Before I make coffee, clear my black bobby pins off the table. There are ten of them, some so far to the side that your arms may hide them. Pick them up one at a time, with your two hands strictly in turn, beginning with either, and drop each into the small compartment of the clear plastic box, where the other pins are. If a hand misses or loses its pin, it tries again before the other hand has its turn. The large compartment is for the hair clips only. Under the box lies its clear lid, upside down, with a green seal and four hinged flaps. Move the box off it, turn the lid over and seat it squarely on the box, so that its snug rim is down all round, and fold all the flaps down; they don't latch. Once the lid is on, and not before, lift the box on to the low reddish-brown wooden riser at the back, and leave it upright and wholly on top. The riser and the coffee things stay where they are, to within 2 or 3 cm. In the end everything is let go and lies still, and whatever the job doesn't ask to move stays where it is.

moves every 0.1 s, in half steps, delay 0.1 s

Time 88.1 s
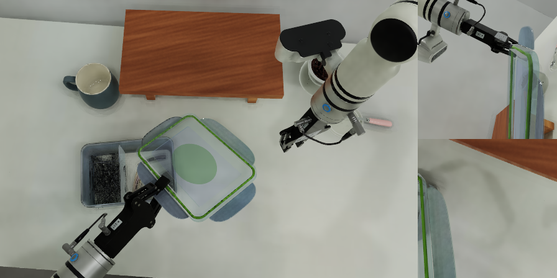C573 R540663303483598491591519538022e591577273 L484655285559514580535584459011e398608208

R485508490503506508500 L470490500453462427490e509508493
R476514485503510510500 L472494499457466427490e508510503
R467516480504514514500 L474494503459468424490
R463518474504514516500 L474500501461468424490
R465518474506514517500 L476506499463468422490
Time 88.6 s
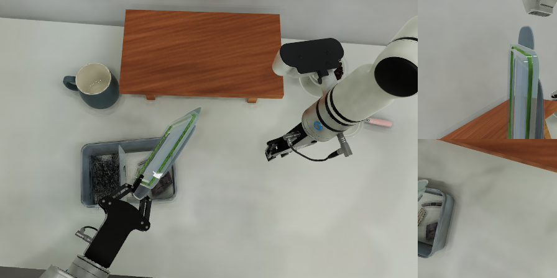C573 R533666299473596496591527530022e596582268 L476653285541514590588520457011e401610205

R458520473506514519500e528544460 L476516499466468419490e523522505
R456524469506516519500e525550457 L478522499470468419490e525526509
R449526464505516522500 L478526503474468420490
R449524462505516522500 L480530500476468420490
R454522467504516520500 L482538498478470418490
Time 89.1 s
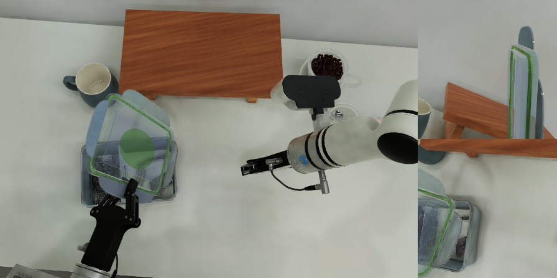C573 R521671292456590507589542519022e602592258 L469659286524515596581443489011e407615204

R458520469504512518500 L484540498480470416490
R460520472504512518500 L486548500482472416490e536526516
R458518471504514518500 L490554499484474415490e539526522
R467514476502512514500 L492560503489478423490
R474510481501508510500 L496568500492482430490
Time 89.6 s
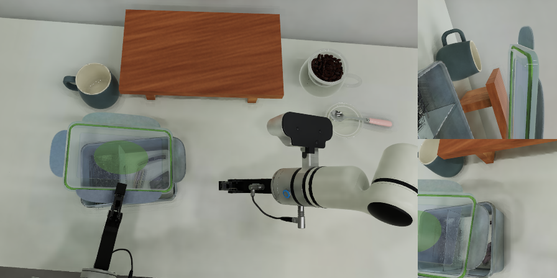C573 R511675286445582516584553512022e603602247 L464672286511516598515402515011e417621206

R480510486503506508500 L502564500496490462490
R480508484501506508500 L508554501499498490490
R489506491501504506500 L510528501
R493502495 L510508501
L506500499
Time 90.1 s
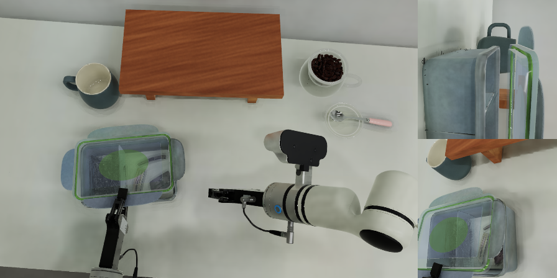C573 R508677284442579520582557510022e602607241 L464682286509517598498401517011e426625207

hold
hold
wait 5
L500514502498498502490
L500526502
L500530502
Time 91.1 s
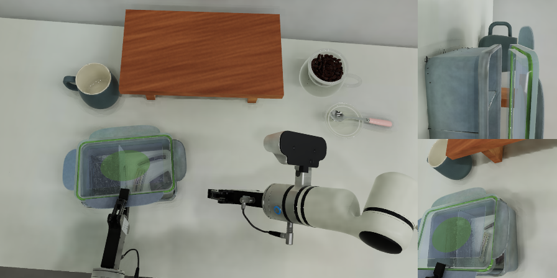C573 R508677283442579520581557510022e602607241 L464685285509518598498402518011e429626207

L500528502502498502490
L502518502
L504510502504500500490
L504506498
L502502496
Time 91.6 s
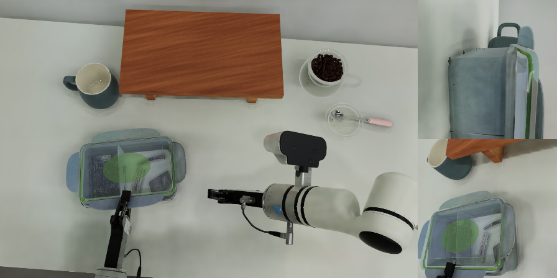C573 R508677283442579520581557510022e602607241 L464689286509515598499401516011e437627208

L503500494
L499500492
L499500494
hold
hold
